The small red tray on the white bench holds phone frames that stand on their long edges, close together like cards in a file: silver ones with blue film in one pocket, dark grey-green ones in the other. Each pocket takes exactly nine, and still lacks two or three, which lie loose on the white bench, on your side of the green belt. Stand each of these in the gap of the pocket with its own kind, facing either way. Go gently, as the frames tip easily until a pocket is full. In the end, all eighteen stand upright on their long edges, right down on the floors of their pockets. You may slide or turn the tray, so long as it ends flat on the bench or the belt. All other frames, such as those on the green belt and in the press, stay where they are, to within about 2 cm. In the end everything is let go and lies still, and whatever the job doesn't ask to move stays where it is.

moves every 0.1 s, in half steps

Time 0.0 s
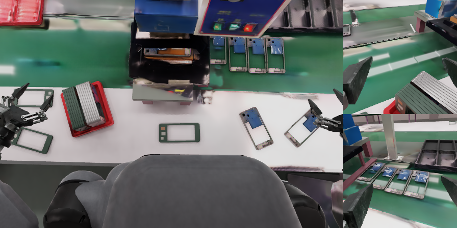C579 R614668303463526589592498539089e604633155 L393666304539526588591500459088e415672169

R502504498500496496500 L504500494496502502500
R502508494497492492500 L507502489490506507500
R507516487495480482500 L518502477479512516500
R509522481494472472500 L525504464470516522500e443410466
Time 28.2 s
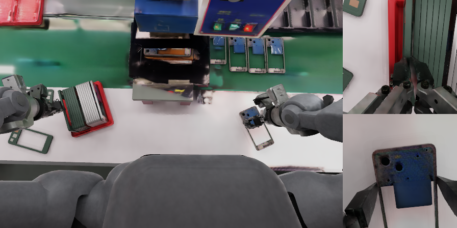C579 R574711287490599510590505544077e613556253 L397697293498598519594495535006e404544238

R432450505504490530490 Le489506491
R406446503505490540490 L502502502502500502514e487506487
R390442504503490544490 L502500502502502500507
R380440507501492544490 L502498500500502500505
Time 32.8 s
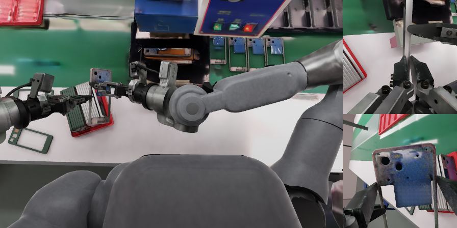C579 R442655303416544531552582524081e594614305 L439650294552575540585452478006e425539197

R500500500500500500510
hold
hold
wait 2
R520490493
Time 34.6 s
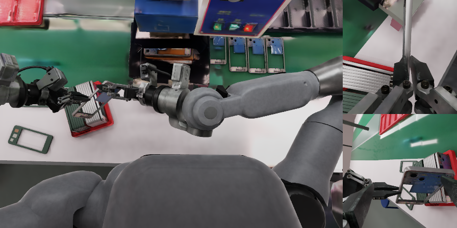C579 R450651300416545531552582524088e602621300 L434659294556582512549479415007e399548211

L487520509511554513495
L489518509511554513495
L489518509511554513495
L489518509511554511495e465526541
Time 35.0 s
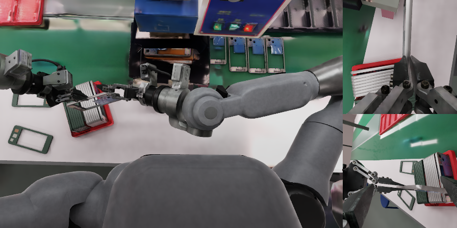C579 R450651300416545531552582524088e602622300 L432664295548588497512490401007e393551221

L491518509511554511495e465528539
L493518511511554509495
Re498510500 L491516509511556509495
Re498510500 L490516507511556509494
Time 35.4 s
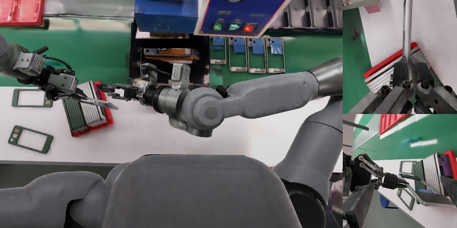C579 R450651300416545531552582524088e602622300 L429667296537592486472497404007e388555228

L492516507511556509495
L492518507509554509495
L492516507509554509495
L490516507511556509495
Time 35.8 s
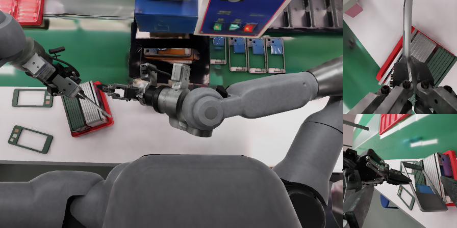C579 R450651300416545531552582524088e602623300 L427671297522596481435500424007e387557235

L492516505511556507495e469536516
L496514502508554505495e461546513
L498514504508554505495
L498510504508544505495
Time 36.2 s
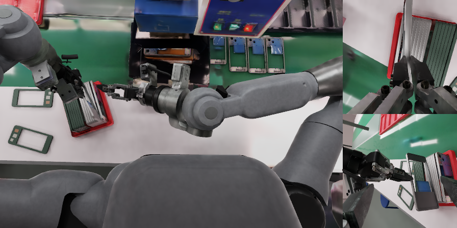C579 R450651300416545531552582524088e602623300 L424674298509598482411500454007e381563238

L502510500506534502495
L502506500502518500495e480528501
L502504498500508500495e484522501
hold
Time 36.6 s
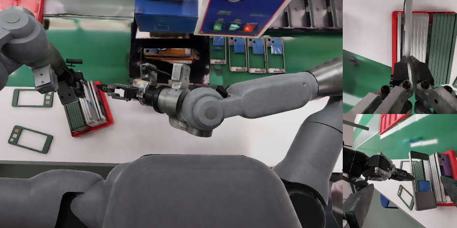C579 R450651300416545531552582524088e602623300 L424674298506598483406500465007e379567238

hold
hold
hold
L504504504
L509506509
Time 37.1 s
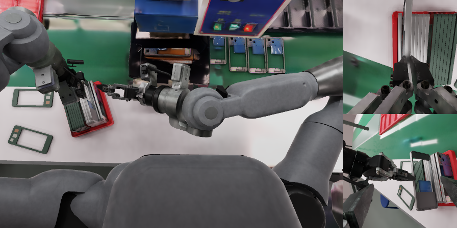C579 R450651300416545531552582524088e602623300 L425675298506598483406500466007e379567239

L517510519
L522514526
L516522521e499514534
L507526514e488524525
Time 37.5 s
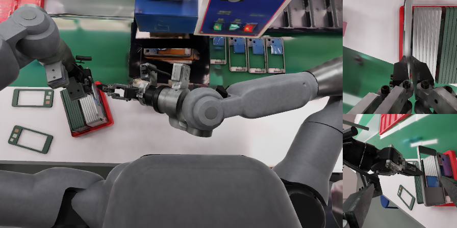C579 R450651300416545531552582524088e602623300 L429679302506598483406499466007e380568246

L502540504
L496550500
L493552492
L491550493e477544508
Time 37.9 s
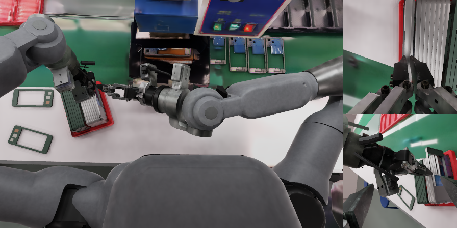C579 R450651300416545531552582524088e602623300 L427688303505598483406500466007e377574249

L491542493e476544506
L496534494
L498524498
L500520498
